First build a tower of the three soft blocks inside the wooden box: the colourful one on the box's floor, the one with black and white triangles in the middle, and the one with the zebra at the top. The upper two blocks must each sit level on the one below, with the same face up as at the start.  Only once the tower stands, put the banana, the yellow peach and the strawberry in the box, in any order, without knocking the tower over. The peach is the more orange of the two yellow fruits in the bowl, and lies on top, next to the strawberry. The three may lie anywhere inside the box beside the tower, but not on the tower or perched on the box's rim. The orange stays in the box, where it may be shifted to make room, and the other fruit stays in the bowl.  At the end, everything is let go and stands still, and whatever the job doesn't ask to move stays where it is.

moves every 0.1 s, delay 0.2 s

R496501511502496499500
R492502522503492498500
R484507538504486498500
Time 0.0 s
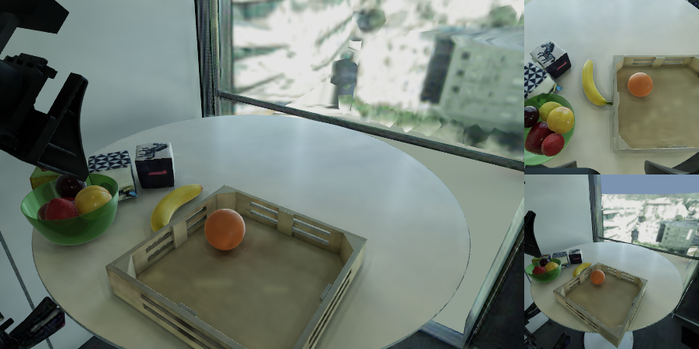C530 R442556345540570560584499445074

R476514550504481499500
R469524560503476500500
R464528564502473500500
R461530566502471500500
R460531566502470500500
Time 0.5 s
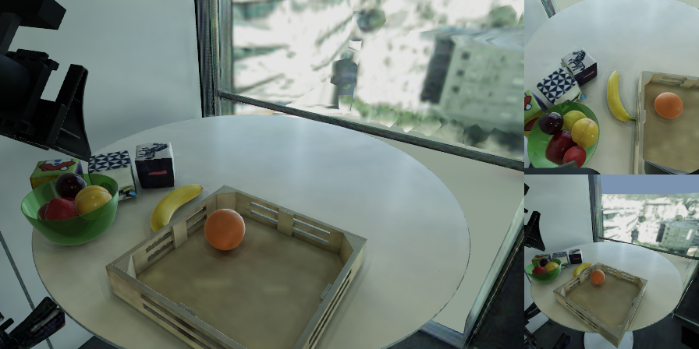C530 R433559362526565571594500465074

R460527566503469499500
R460522568505469499500
R458519567506471499500
R457521564506473499500
R459524553504478499500
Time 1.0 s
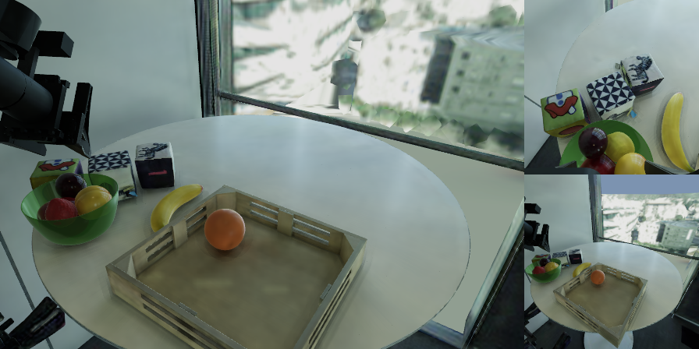C530 R417571387498566575600501501074

R461527544503482500500
R468525532502487500500
R473523525501490500500
R480519518500494500500
R484517514500496500500
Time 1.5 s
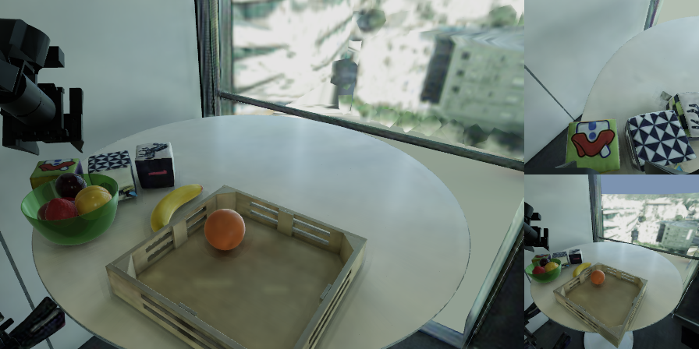C530 R403580402482564575597501523074

R490513509500497500500
R494511505
R497510504
R497510503
R497511503
